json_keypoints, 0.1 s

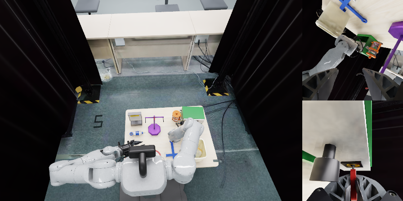R 434 -453 121, 49 -85 -20, -2 -24 97, 8. L 251 23 223, 33 -92 -21, 79 39 -48, 41. Camera -155 -43 1414, 56 -1 -83, -5 -100 -2
{"right": {"points": [375.3, -351.2, 144.7, 434.2, -449.8, 107.2, 433.5, -456.6, 134.7]}, "left": {"points": [211.8, 134.0, 247.8, 275.5, 35.4, 208.2, 227.5, 11.5, 237.5]}}

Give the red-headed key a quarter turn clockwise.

{"right": {"points": [378.4, -353.2, 150.2, 437.4, -450.9, 111.8, 437.0, -456.6, 130.9]}, "left": {"points": [211.9, 134.0, 247.6, 276.0, 35.6, 207.8, 227.0, 11.3, 237.7]}}
